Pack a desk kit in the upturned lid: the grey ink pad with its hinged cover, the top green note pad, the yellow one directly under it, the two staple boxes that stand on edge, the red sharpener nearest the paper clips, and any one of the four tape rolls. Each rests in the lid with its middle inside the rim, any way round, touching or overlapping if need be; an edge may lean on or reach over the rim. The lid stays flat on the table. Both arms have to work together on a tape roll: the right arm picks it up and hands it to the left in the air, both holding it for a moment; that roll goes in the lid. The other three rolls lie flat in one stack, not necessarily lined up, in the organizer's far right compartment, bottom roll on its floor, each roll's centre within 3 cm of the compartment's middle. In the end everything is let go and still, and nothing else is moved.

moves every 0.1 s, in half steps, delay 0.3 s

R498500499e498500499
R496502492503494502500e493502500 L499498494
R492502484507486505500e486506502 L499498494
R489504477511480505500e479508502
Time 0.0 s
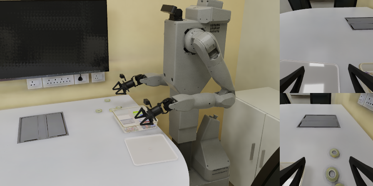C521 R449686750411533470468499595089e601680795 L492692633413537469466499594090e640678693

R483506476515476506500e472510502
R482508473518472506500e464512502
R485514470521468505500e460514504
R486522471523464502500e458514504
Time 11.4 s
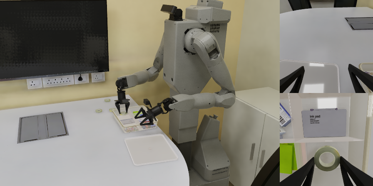C521 R467718718508596475405500469051e527676818 L492692633413537469466499594090e640678693

R497498500
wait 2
R496510499
R496520499
R497524500
R500520497
R501514498
R501512498e493496503
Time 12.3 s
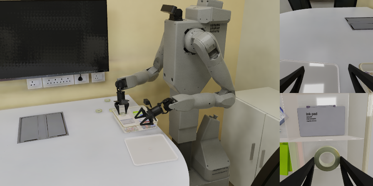C521 R465720718507597475405499470051e527676817 L492692633413537469466499594090e640678693

R503514500e495496504
R503518502
R498516503
R500510500502498501517
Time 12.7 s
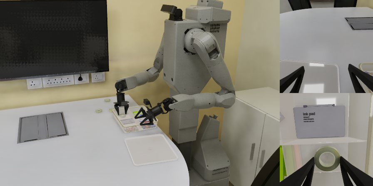C521 R466722717508596474405500470051e527676817 L492692633413537469466499594090e640678693

R503504500500498500517
R502502501500498500514
hold
hold
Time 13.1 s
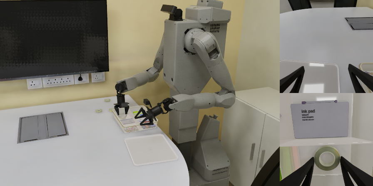C521 R465725718508596475405500470059e527676817 L492692633413537469466499594090e640678693

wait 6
R500454500498502506500
R498406499497504515500
R479402512496506517500
R454424531494510515500
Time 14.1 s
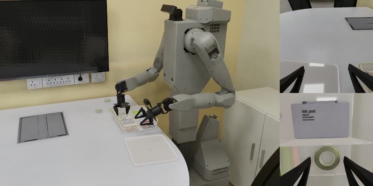C521 R466724718508596474405499469067e527676818 L492692633413537469466499594090e640678693

R439468545496514509500
R442490544495512507500
R448502542495510504500e515504503
R447506543495510504500e517506500
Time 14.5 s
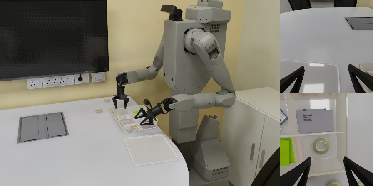C521 R460708721497596471404489474067e526674822 L492692633413537469466499594090e640678693

R447504541495512504500
R446504538495510504500
R442502540495510504500
R440500543497512505500
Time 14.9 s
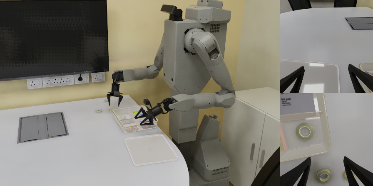C521 R448707729490594468403484482067e527673824 L492692633413537469466499594090e640678693

R443500543497512505500
R444500541494510505500e503504492
R441500542494510505500e501506491
R442504540495512504500
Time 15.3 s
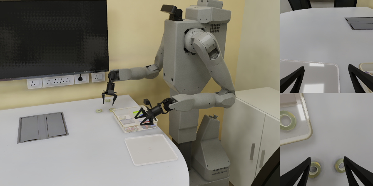C521 R436708737485593466403480490067e527673824 L492692633413537469466499594090e640678693

R447510536494510501500
R448510535496508499500
R461504524497506500500
R477512511499500494500
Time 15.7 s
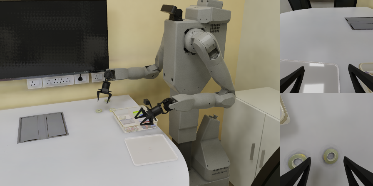C521 R425709746479591465403477497067e526673823 L492692633413537469466499594090e640678693

R489526505498496489500
R491532506499498487500
R493520503499500492500
R498514496500498493500
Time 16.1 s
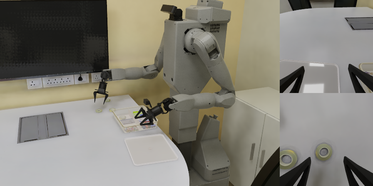C521 R419711750480591464402479500067e524673822 L492692633413537469466499594090e640678693

R501514496500496493500
R501516496500496493500
R501514498500498493500
R501512498500498493500
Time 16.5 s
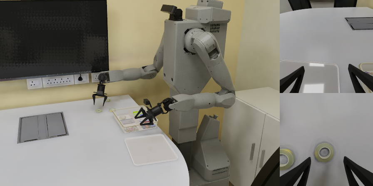C521 R418716751486592464401484498067e521672820 L492692633413537469466499594090e640678693

R501512496499498494500
R500510497499498494500
R501506496
hold
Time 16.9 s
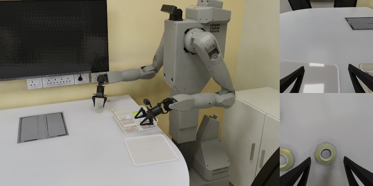C521 R418719751491593464401489497067e520672819 L492692633413537469466499594090e640678693

R500496497
hold
hold
R501508496500498493500
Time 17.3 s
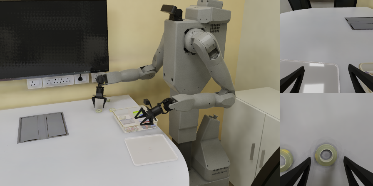C521 R418721751493593464401491496067e518672818 L492692633413537469466499594090e640678693

R501516496499496487500
R496516495499496487500
R495510497500496493500
R497510498
R498514499
R500518500
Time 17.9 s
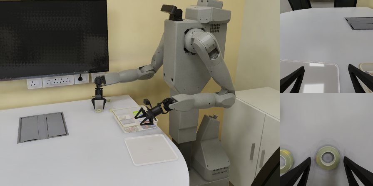C521 R418723751501593464400498493067e516672816 L492692633413537469466499594090e640678693

R503516500
R501508498501500498471
R500504500501500498471
R499502502500500500484
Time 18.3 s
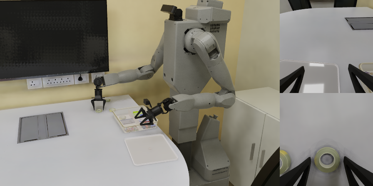C521 R418725750502593464400499492067e515671815 L492692633413537469466499594090e640678693

R499502502500502500488
R502502501500502500488
R500502500500500500488
hold
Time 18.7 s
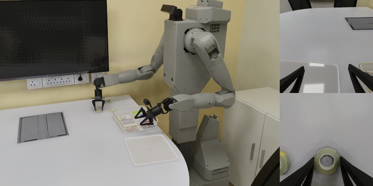C521 R418726750502593464400499492051e515672815 L492692633413537469466499594090e640678693

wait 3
R509464494500504510490
R518426488498508520490
R539424473498502516490
R549452476501496506490
R552468471503494500490
R554464465501494498490
R557468462501492498490
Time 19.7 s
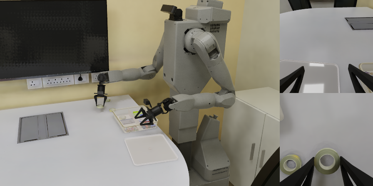C521 R422715746493592463401491495051e520672819 L492692633413537469466499594090e640678693

R555476463501492498490
R558486463501490498490
R561490462501490498490
R562494461502490497490e504496512
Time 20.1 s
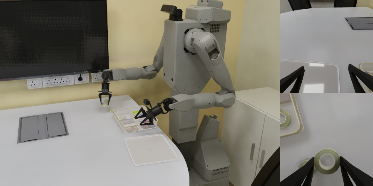C521 R432709739496593463401492491051e522673820 L492692633413537469466499594090e640678693

R563498459501490496490e502496511
R559498461501488496490
R555494463501490498490
R557494462501490498490
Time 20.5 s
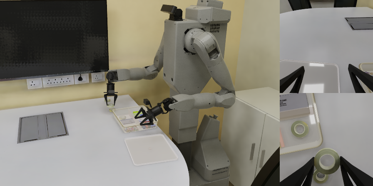C521 R445708731501593464401495484051e524673821 L492692633413537469466499594090e640678693

R562494458501488496490
R558502460501488496490
R555510461500490497490
R533526474e506502499
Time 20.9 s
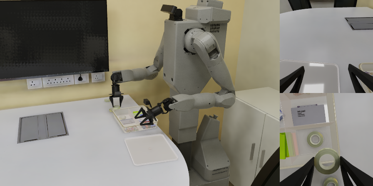C521 R456708723506593465403498477051e525674821 L492692633413537469466499594090e640678693

R514536488e506502502
R504526501
R495524507
R496524502
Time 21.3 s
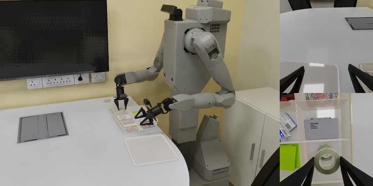C521 R466711716510593465404500471051e527675819 L492692633413537469466499594090e640678693

R499526502
R502516501
R503512500
R500512500
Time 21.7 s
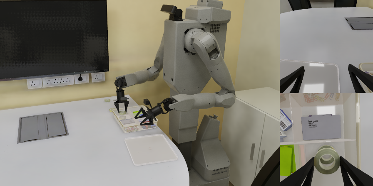C521 R465716717510593465404500472051e528675819 L492692633413537469466499594090e640678693

R499516502
R500516500
R500516500
R500514500
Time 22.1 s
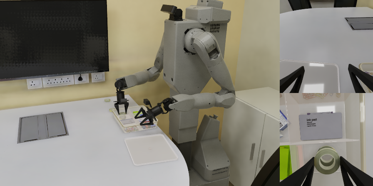C521 R465719717510593465404500472051e529676819 L492692633413537469466499594090e640678693

R500508500500498500517
R501502498500498500517
R501498498500500500514
hold
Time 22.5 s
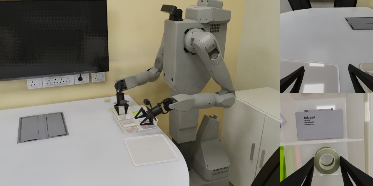C521 R465722717510593465404500472052e530676818 L492692633413537469466499594090e640678693

hold
hold
hold
hold
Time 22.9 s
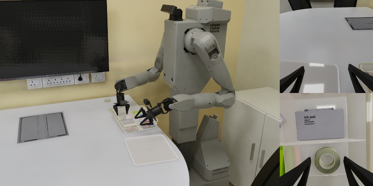C521 R465722717510593465404500472067e530676818 L492692633413537469466499594090e640678693

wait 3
R499454502499502504500
R498408503499504509500
R485414524499516509500
R461444548499532509500
R458484563501540506500e544508514
R476508561501538498500e559516503
R483516554500532497500
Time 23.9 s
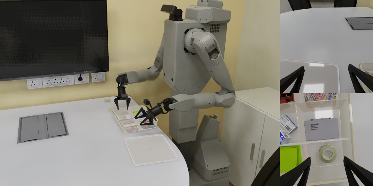C521 R464708718504593463402496480067e530675821 L492692633413537469466499594090e640678693

R481514551498526499500
R471514558499516502500e539512493
R466516562500508500500e531512490
R471524555500498500500
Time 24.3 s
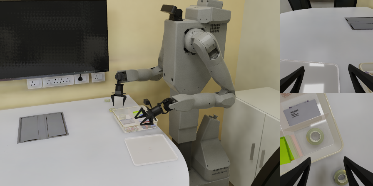C521 R457709731494593464400495505067e537677823 L492692633413537469466499594090e640678693

R478530548500490497500
R483518534500492500500
R479516539502494501500
R483516534500490500500e498496506
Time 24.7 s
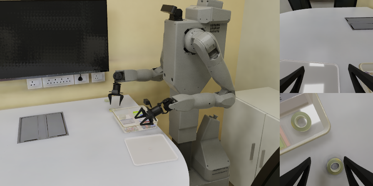C521 R450711741491593464401493508067e542678823 L492692633413537469466499594090e640678693

R481518533500490500500e494496508
R486514527500494500500
R492514519501494498500
R492514514
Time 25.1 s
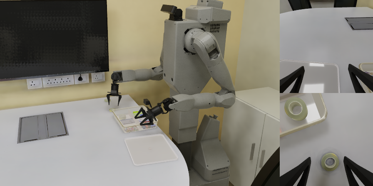C521 R446714748493593463400493501067e541676825 L492692633413537469466499594090e640678693

R491514513501496498500
R495512511
R493510510500496497500
R493510510500496497500
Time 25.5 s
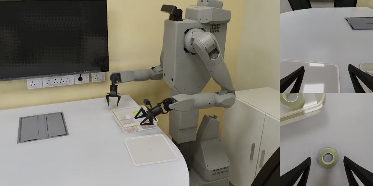C521 R445718752495593464400494498067e541676826 L492692633413537469466499594090e640678693

R492510511e486490512
R495506507e491492513
R498502506
R495498504
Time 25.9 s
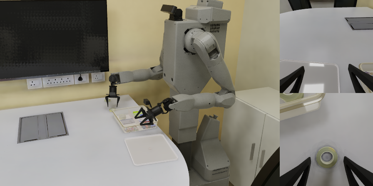C521 R444720753497593463400495495067e539675827 L492692633413537469466499594090e640678693

R496498502
R496498502
R497498500
hold
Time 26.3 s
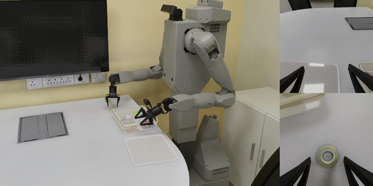C521 R444720754498593464400496495067e538674828 L492692633413537469466499594090e640678693

R497510500500498497500
R497518500501496496500
R500520500500496493500
R501516498500496493500
R501514498
R501516498
R502516497
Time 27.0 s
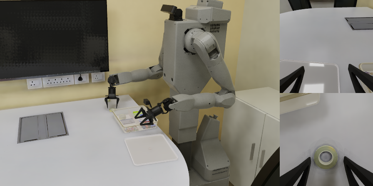C521 R443723754501593464400498493067e537674827 L492692633413537469466499594090e640678693

R507514497
R504508498500500500471e498496506
R503502500500500500471e497496508
R504502498501500498484
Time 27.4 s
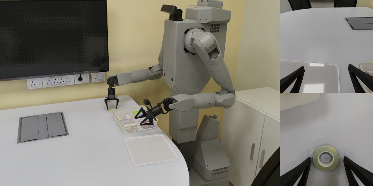C521 R443726754503593464400500492067e536674827 L492692633413537469466499594090e640678693

R503502502501500498488
R503502500500500500488
R502502501500500500488
hold
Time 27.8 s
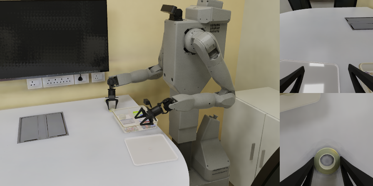C521 R444726754502593464400499492051e536674827 L492692633413537469466499594090e640678693

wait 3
R504464491497504510490
R508428481498506520490
R523426465498502516490
R530452458499496504490
R531468453501494498490
R530464448501492498490
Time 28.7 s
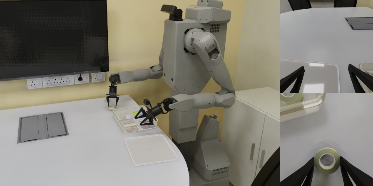C521 R445718751494593463400492495051e538674828 L492692633413537469466499594090e640678693

R526462442500492500490
R525466444498492499490
R529478442500490497490
R533484440501488496490
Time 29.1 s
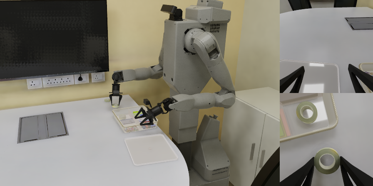C521 R451712742496593464401493491051e538674828 L492692633413537469466499594090e640678693

R532488437501486496490
R528490439500486497490
R528492439500486497490
R531496439499486494490e467500477
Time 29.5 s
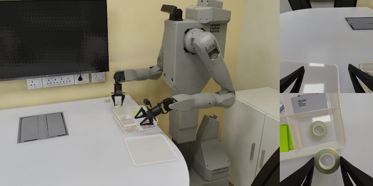C521 R458709732502593465402496483051e534675824 L492692633413537469466499594090e640678693

R518496461500492497490e471494492
R505510476498496499490
R495526489500498500490
R504528491
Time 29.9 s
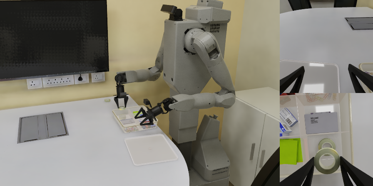C521 R466708719509593465404499473051e530676820 L492692633413537469466499594090e640678693

R507526490
R502524494e498498503
R501526498e498496506
R503518502
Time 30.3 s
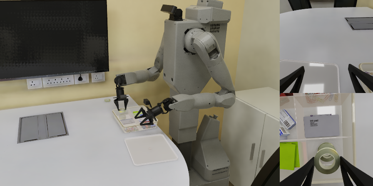C521 R465712718510593465404500472051e528676819 L492692633413537469466499594090e640678693

R498512503
R497512500
R497514500
R498514499
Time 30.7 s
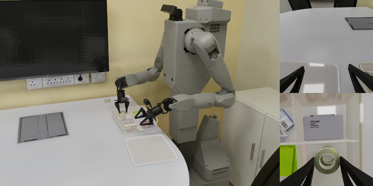C521 R466716717511593465404500471051e529676819 L492692633413537469466499594090e640678693

R501516498
R502512497
R502506497500500500517
R500500497500500500517
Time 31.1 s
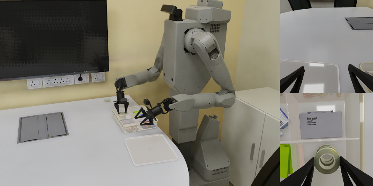C521 R465718718510593466404500471051e529676819 L492692633413537469466499594090e640678693

R500498497500500500514
hold
hold
hold
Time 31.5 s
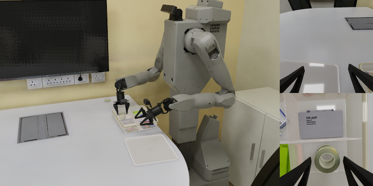C521 R465720718510593466404500472066e530676818 L492692633413537469466499594090e640678693

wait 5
R498470499497504508500
R498440499495506514500
R498420499493506520500
R495422507496508519500
R496454509499506512500
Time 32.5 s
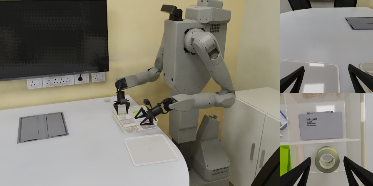C521 R466717716508593464404498473067e530676819 L492692633413537469466499594090e640678693

R499484504e510504500
R497500505e511506495
hold
hold
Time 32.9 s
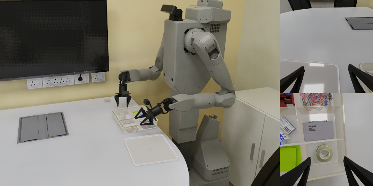C521 R466704716497592462404487476067e531675822 L492692633413537469466499594090e640678693

hold
R496498499497500500500e504502501
R488496496493504503500e507504497
R475490490488512504500e513506492
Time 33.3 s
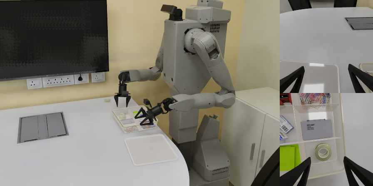C521 R465704717496592462404487477067e532676821 L492692633413537469466499594090e640678693

R460484487482520504500e518510486
R448478483477526505500e521514481
R436474489471532506500e528516478
R430474499469538505500e532518476
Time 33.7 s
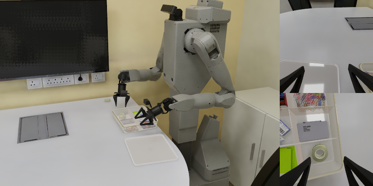C521 R462703716492590457403483482067e533677820 L492692633413537469466499594090e640678693

R422474513469546505500e537518472
R417476527469550505500e541520470
R413480546469554505500e545520468
R413490571472560502500e546518466
